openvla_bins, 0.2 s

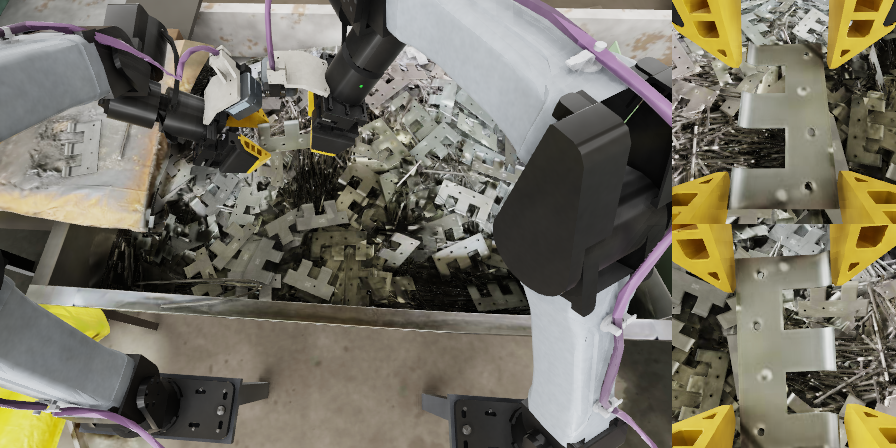R -29 -138 518, -46 38 81, -7 -92 39, 51. L -108 -124 527, 81 14 58, 12 92 -38, 51. Camera 661, -3 -39 -92

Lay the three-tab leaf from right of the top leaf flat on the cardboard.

128 128 128 128 128 128 113 129 128 128 129 128 128 114
